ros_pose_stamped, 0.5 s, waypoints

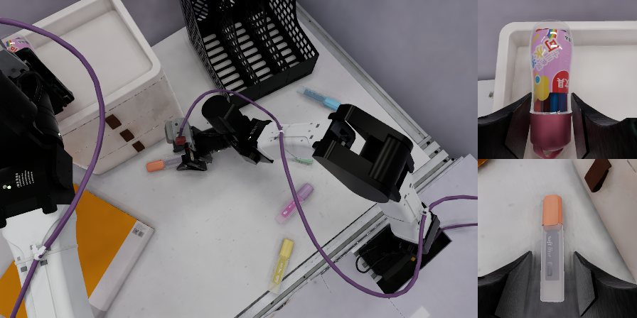R 468 3 21, 37 86 -34, 92 -40 -2, 45. L 637 119 289, 96 -10 -28, -10 -100 2, 43. Camera 211 0 753, 22 -16 -96, -60 -80 -1
right_pose: {position: {x: 0.4683, y: 0.0031, z: 0.0212}, orientation: {x: -0.687, y: -0.446, z: -0.475, w: 0.320}}
right_gripper: {position: 0.0452}
left_pose: {position: {x: 0.6368, y: 0.1194, z: 0.2891}, orientation: {x: 0.798, y: -0.032, z: 0.600, w: 0.037}}
left_gripper: {position: 0.0427}

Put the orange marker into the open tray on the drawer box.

right_pose: {position: {x: 0.4682, y: 0.0032, z: 0.0212}, orientation: {x: -0.687, y: -0.447, z: -0.475, w: 0.321}}
right_gripper: {position: 0.0000}
left_pose: {position: {x: 0.6365, y: 0.1200, z: 0.3067}, orientation: {x: 0.783, y: -0.030, z: 0.620, w: 0.038}}
left_gripper: {position: 0.0615}
